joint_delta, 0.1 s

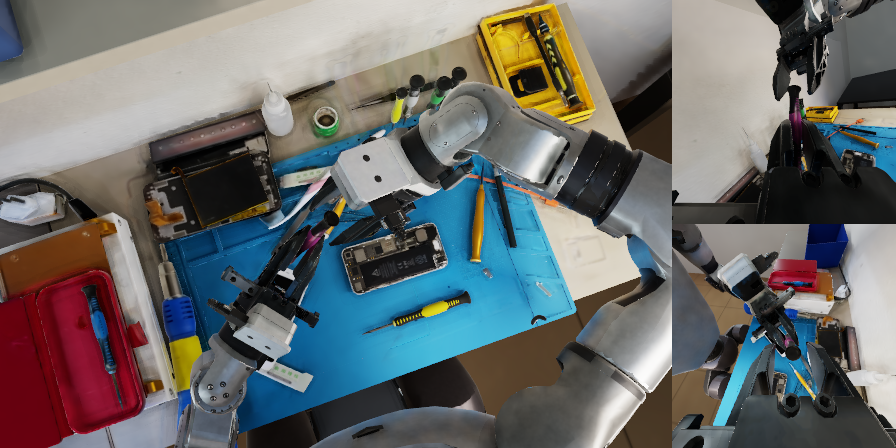R joints -85 -74 71 -8 68 15 60, 244 -37 209, -15 80 -58, 99 17 -3, 35. L joints 1 23 -23 -28 -2 -7 -22, 239 -15 174, 58 -80 16, -73 -60 -32, 11. Camera 131 -5 867, 16 -6 -99, -32 -95 0

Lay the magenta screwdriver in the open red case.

R501498500500499501497501 L500500500500500500500490
